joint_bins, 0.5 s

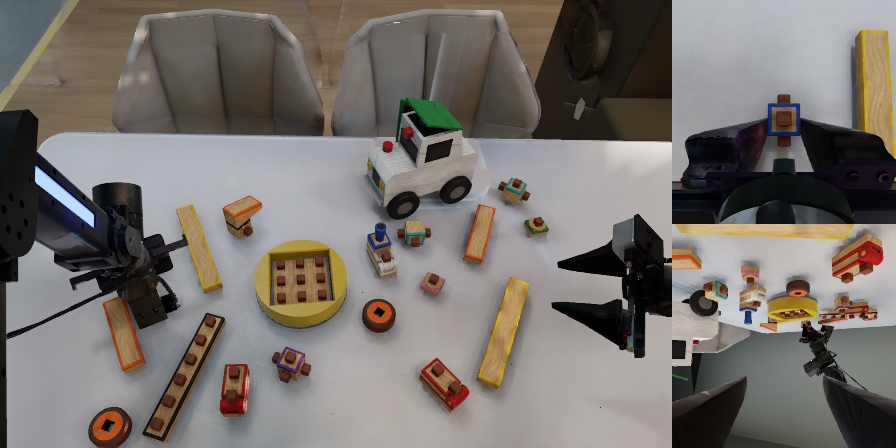R joints -38 124 57 -40 -64 -111, 313 -294 177, 43 80 -43, -88 48 1, 61. L joints -1 149 82 8 -9 164, 515 297 26, 48 17 -86, 34 -94 0, 31. Camera 5 27 702, 64 -7 -76, -11 -99 0

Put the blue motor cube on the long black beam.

128 128 128 128 128 128 191 130 106 112 121 132 116 2
